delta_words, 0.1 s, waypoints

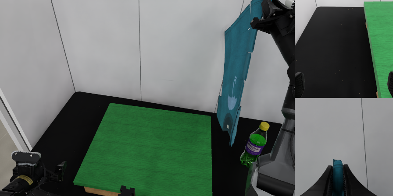R 311 206 606, -14 -35 93, 98 7 18, 11. L -329 673 445, 10 51 86, 99 2 -13, 101. Camera 877, 0 66 76, 100 0 0

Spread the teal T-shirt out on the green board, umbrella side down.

R right 7 up 11 near 5 tipaway 2 cw 2 close 11
